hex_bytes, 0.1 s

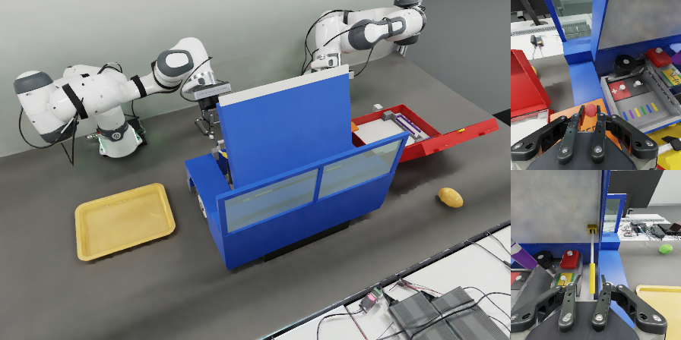R -112 771 894, 32 66 -68, -91 0 -42, 42. L 283 814 1078, 9 82 -57, -98 -2 -18, 26. Camera 1077, 0 71 70, 100 0 0

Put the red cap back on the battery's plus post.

80080080080080080080C85688583A800800800FF8
